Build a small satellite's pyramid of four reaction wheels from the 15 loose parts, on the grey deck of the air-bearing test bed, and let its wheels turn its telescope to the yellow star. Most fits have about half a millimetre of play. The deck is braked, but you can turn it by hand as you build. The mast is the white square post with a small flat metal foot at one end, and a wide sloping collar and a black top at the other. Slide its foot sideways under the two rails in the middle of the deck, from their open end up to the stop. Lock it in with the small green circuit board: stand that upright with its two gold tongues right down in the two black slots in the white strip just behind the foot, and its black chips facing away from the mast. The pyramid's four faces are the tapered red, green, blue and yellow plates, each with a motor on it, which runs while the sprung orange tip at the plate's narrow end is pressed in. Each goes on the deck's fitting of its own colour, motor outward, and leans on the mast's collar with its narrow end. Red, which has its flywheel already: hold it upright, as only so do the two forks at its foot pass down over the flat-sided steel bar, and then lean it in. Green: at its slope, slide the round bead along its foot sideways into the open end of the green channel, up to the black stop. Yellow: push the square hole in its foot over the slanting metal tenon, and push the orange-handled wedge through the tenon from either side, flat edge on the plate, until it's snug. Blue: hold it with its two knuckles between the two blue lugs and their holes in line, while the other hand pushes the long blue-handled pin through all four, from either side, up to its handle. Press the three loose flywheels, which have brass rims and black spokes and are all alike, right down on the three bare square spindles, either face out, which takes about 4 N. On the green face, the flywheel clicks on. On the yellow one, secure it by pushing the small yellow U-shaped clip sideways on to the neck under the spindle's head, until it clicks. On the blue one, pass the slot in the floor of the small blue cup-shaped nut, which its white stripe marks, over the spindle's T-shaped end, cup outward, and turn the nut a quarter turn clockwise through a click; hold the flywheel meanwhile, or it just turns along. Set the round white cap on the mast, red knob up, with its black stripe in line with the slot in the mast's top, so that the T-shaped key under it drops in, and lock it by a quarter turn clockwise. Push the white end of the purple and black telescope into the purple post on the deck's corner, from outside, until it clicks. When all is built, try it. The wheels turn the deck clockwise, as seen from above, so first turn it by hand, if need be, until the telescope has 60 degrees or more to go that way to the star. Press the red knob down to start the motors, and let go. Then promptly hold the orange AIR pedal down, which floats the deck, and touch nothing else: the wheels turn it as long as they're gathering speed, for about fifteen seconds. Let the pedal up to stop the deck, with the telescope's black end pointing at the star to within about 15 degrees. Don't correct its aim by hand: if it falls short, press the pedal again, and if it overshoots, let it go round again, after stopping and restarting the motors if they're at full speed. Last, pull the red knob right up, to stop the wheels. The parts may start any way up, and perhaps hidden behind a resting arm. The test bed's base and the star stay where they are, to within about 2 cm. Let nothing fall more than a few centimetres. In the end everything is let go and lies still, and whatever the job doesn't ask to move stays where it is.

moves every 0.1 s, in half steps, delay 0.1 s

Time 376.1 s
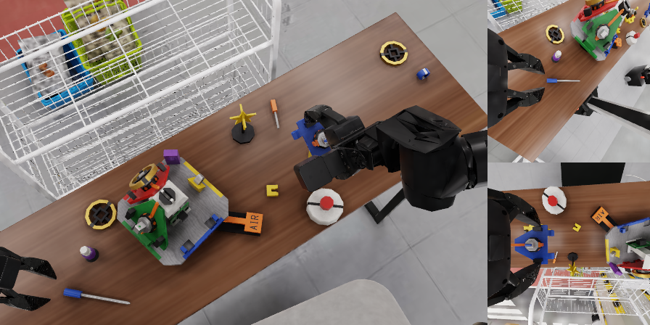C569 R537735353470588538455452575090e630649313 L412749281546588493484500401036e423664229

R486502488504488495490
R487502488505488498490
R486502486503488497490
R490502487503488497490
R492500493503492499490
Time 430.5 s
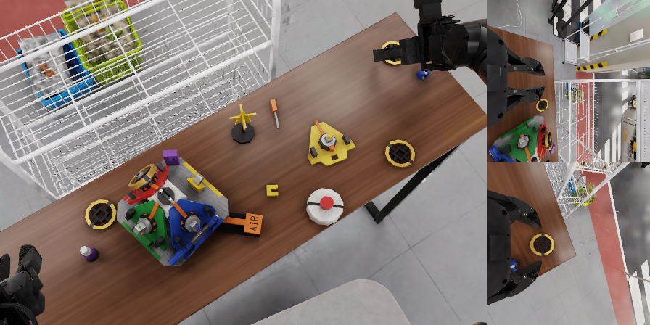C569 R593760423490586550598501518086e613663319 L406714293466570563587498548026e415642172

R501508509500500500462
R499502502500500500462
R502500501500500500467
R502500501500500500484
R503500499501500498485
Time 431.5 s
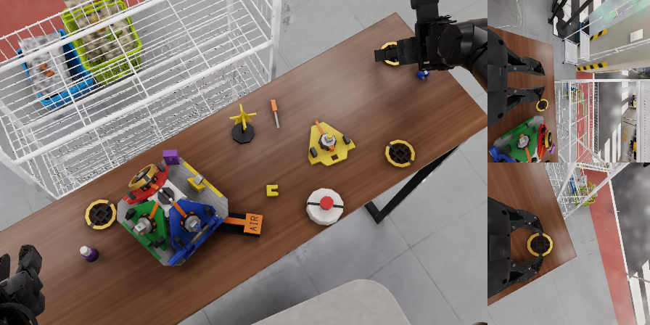C569 R593760423491586549598500518064e611664320 L406714293466570563587498548026e415642172

R498450506
R498466506
R498484506
R498496504
R498496504
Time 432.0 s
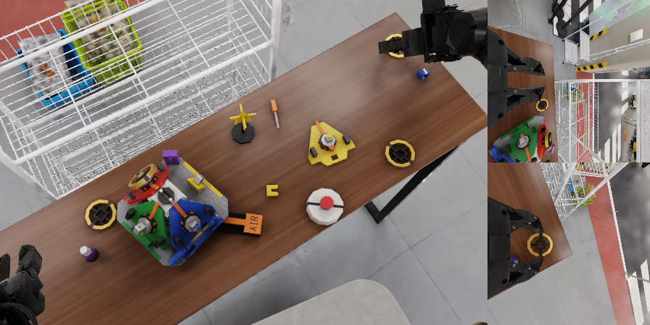C569 R593753423491586550598501518064e615660320 L406714293466570563587498548026e415642172

R497496501
R496496500
hold
R504498502
hold
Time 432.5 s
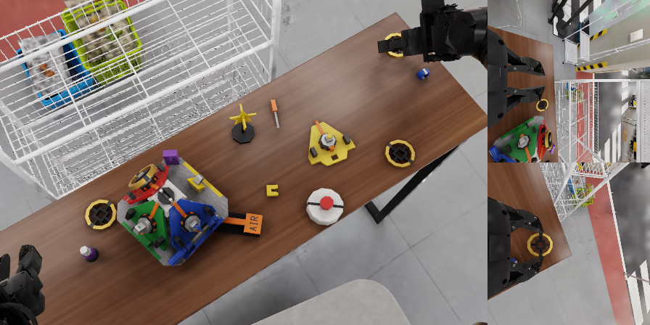C569 R592753424490586550598501518064e615660319 L406714293466570563587498548026e415642172

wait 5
R485490483500496500490
R471480466500492500490
R457480452501484498490
R451486445501478498490
R451490445501478498490
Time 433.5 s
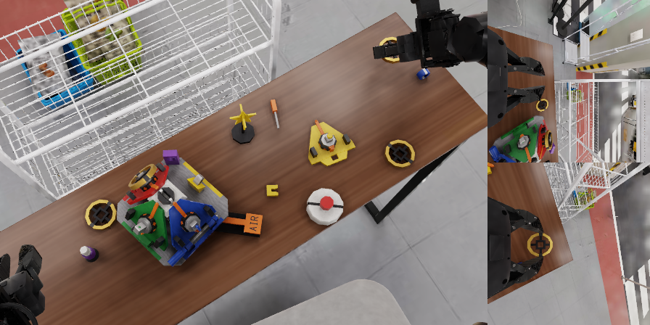C569 R587749417488586550597499525064e622658316 L406714293466570563587498548026e415642172

R455488447501478498490
R450488443501474498490
R452490443502474496490
R451492441503472497490
R451492441503470497490
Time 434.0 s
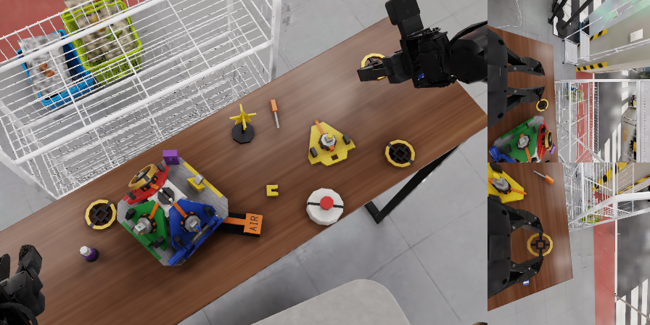C569 R575745404479585548589497545064e630654312 L406714293466570563587498548026e415642172

R460494449502474496490
R458494450503474497490
R456492445505470498490
R463496452503476499490
R464496455504474500490
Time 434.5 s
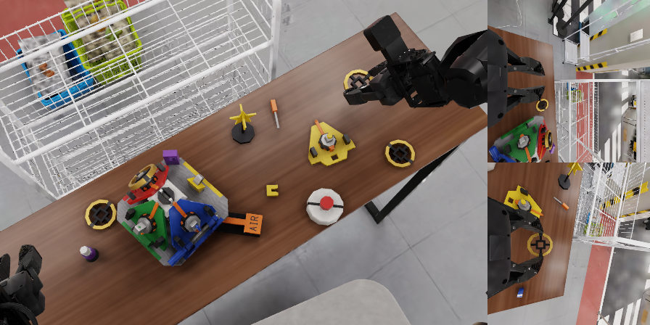C569 R564743391470584545576492565064e634650309 L406714293466570563587498548026e415642172

R457492448507468499490
R466496456503478497490
R466496456505478498490
R460492451510470497490
R467498458504476500490
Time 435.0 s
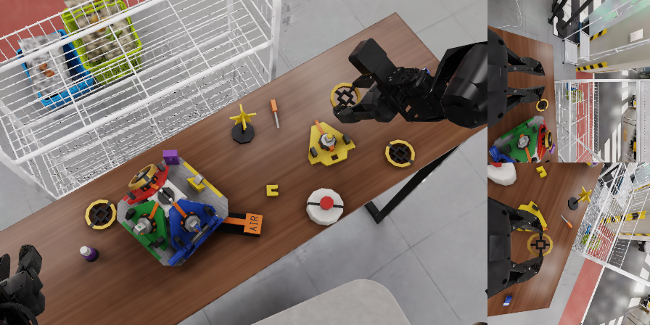C569 R555741381461582543559486580064e637648307 L406714293466570563587498548026e415642172

R467498458504476500490
R461494452510470497490
R467498458504478500490
R470498457506478500490
R463494452513470499490
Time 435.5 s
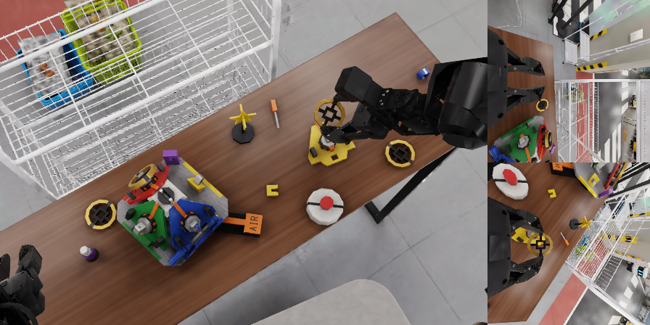C569 R546739371453579539540480589064e638646306 L406714293466570563587498548026e415642172

R470498457506480500490
R471498460506480500490
R463494452513470499490
R469498459506478500490
R472498458506480500490
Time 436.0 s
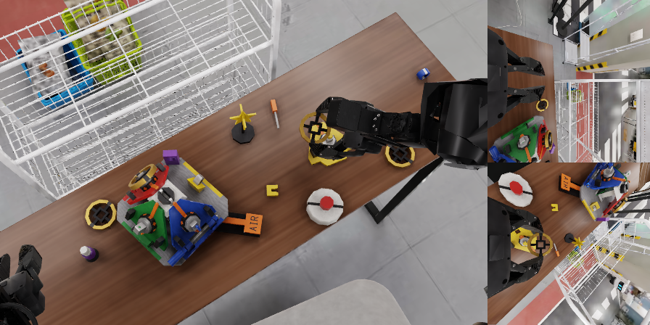C569 R537737361445575535519470594064e639646305 L406714293466570563587498548026e415642172

R461494454514472502490
R470500457506480500490
R472500458506482500490
R458494450514472502490
R466498456510478502490
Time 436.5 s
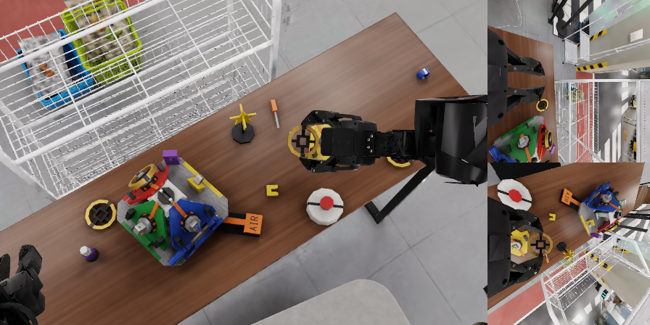C569 R529735352438571532501460592064e639646305 L406714293466570563587498548026e415642172

R468500457510480502490
R458494450516474502490
R464498455508480501490
R466498456508482501490
R458494450516476502490
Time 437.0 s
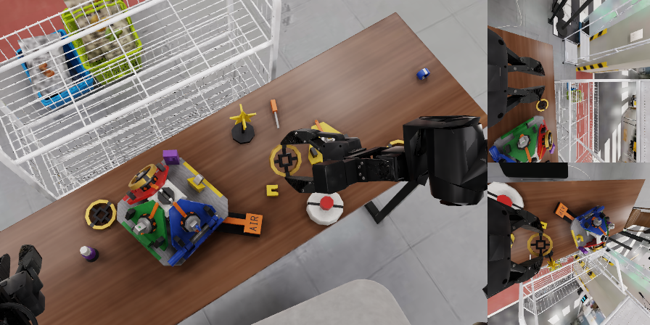C569 R521734342431567527484450585064e638649305 L406714293466570563587498548026e415642172

R463496452511480505490
R465498453509482504490
R458496450516478502490
R460496451512480503490
R460498451512482503490
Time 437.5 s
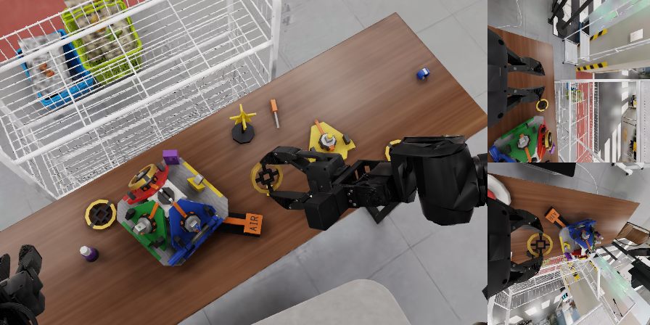C569 R511731332425562523471438573064e636653306 L406714293466570563587498548026e415642172

R454496449516480504490
R456496443511480505490
R459498448512482503490
R451498445516482504490
R444494440515482506490
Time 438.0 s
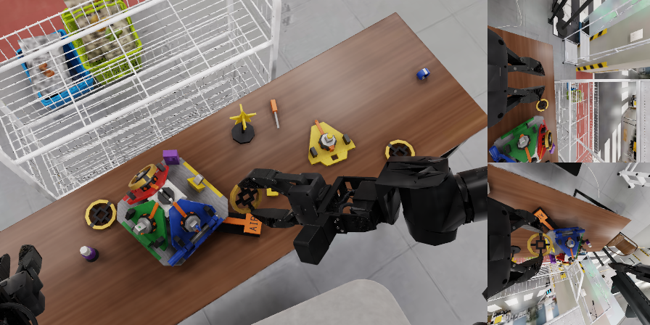C569 R500730320419556519462427557064e632660308 L406714293466570563587498548026e415642172

R447496444512484503490
R453496452510486502490
R458496459509490504490
R467500469507492503490
R476500473504494502490
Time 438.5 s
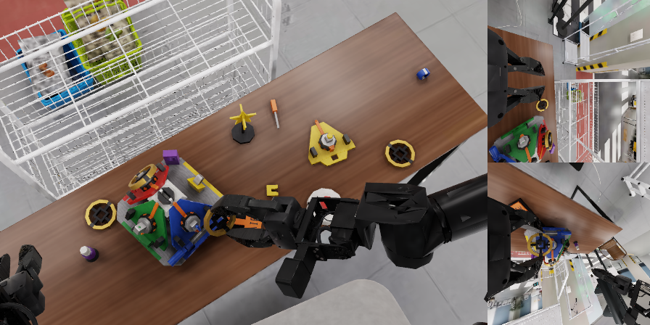C569 R489729309416552515459420544064e624668310 L406714293466570563587498548026e415642172

R480502485502496501490
R480504490
R481504492502498501490
R483504493504498502490
R484504491
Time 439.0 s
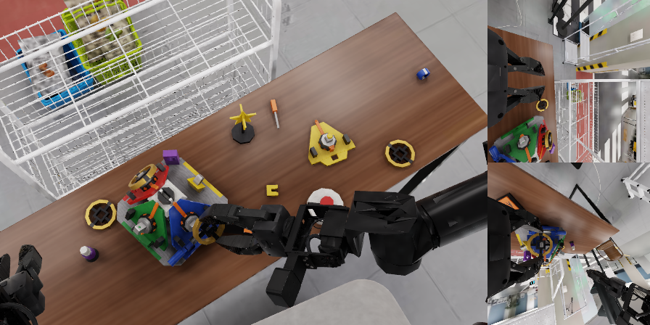C569 R484729306415551514458419541064e620672311 L406714293466570563587498548026e415642172

R486504492502498501490
R486502492
R491502496
R494500498
hold
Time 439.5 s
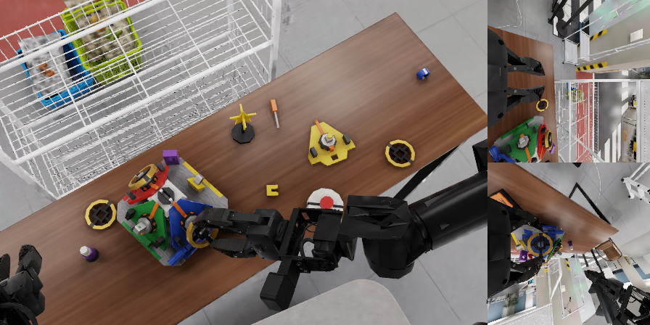C569 R482730305414550513459418540064e617674311 L406714293466570563587498548026e415642172

hold
hold
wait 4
R500502500501496498490
hold
R500500504500496500490
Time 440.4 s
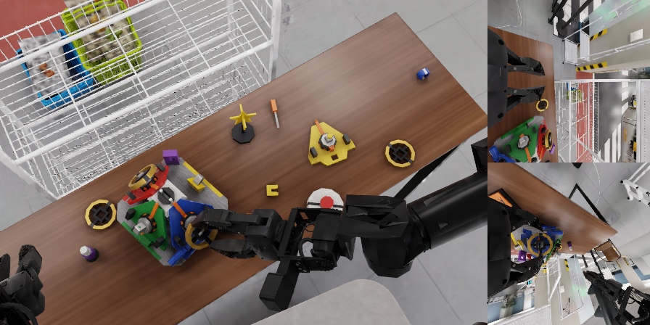C569 R481730304414550512457418539064e617674312 L406714293466570563587498548026e415642172

R501502503500494500490
R499502508
R496502509
R493504508
R488506508
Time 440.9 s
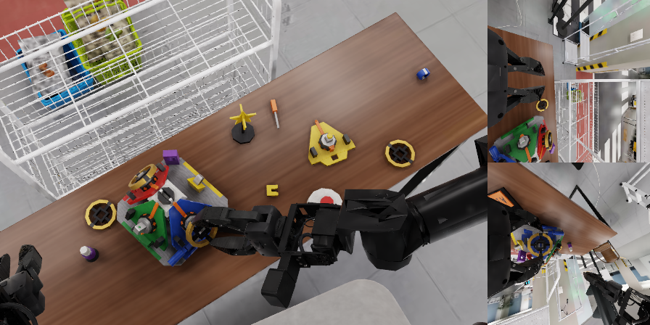C569 R481731305414551510456419538064e617673312 L406714293466570563587498548026e415642172

R488508508
R491508516
R493508521
R495510524
R496510524
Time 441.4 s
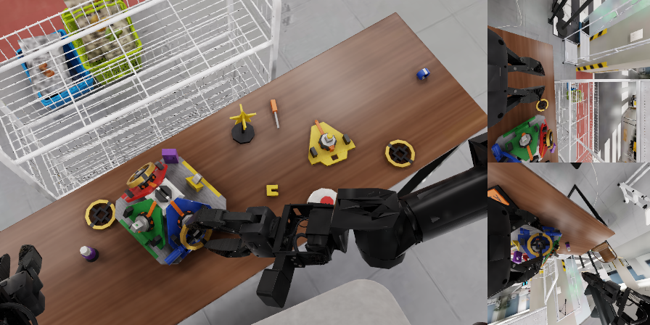C569 R478732304414550508457418538064e615674312 L406714293466570563587498548026e415642172

R498512525
R498512525
R498514525
R501514524
R504512523
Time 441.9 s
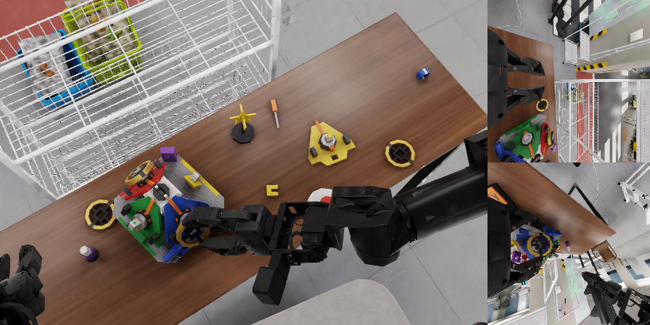C569 R476732305413549508457418538064e614675313 L406714293466570563587498548026e415642172

R506512522
R506512522
R506510522
R506510522
R506510522
R506510522
R506510522
R506512522
R506512522
R506510522
R506510522
R506510522502500496490
R507510520501498498490
R508508523501498498490
R508506523499500497490
